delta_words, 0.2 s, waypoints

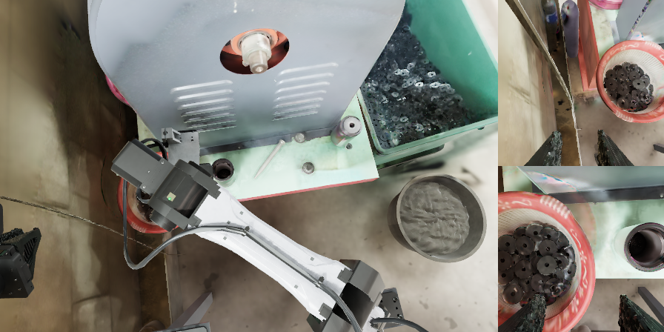R -123 627 135, -12 94 33, 99 9 11, 50. L -339 494 17, 0 77 64, 100 -1 2, 26. Camera 801, 0 97 25, 100 0 0

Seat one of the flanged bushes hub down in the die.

R left 35 down 19 away 3 cw 1 close 5 L right 0 close 1
